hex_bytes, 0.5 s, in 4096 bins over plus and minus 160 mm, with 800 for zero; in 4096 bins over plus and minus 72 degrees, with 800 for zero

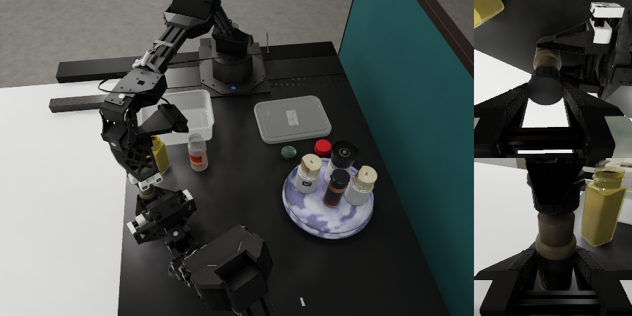R -210 767 454, -57 12 82, 82 -1 57, 36. L -210 686 450, 0 100 0, 58 0 -82, 35. Camera 815, 0 81 59, 100 0 0

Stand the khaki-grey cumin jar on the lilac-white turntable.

8008008008008008007E18147F696F800800800FFF
